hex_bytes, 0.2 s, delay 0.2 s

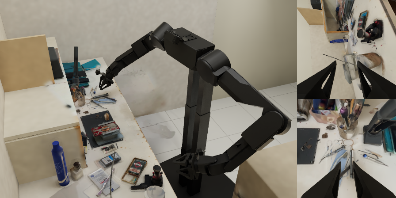R -331 1163 1842, -60 76 -24, -38 -1 92, 30. L 129 1046 991, -89 34 30, 32 94 -11, 54. Base. Camera 1261, 0 56 83, 100 0 0

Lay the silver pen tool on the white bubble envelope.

7DF85F8327F4806814B01800800800800800800764800800800
